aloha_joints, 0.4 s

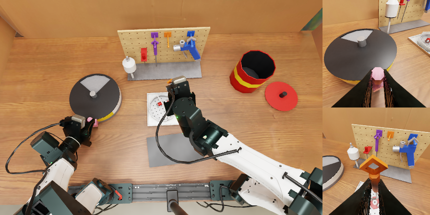R joints 45 80 44 12 27 8, 348 -13 210, 90 25 -36, 29 -96 5, 13. L joints 43 74 16 11 53 41, 273 316 87, 84 -32 -44, -35 -94 0, 18. Camera 68 26 801, 34 0 -94, -3 -100 -1
[0.744, 1.296, 0.278, 0.191, 0.930, 0.720, 0.19, 0.783, 1.401, 0.766, 0.217, 0.464, 0.140, 0.14]

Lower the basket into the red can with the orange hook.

[0.749, 1.347, 0.277, 0.217, 0.934, 0.722, 0.00, 0.785, 1.430, 0.724, 0.289, 0.465, 0.142, 0.00]
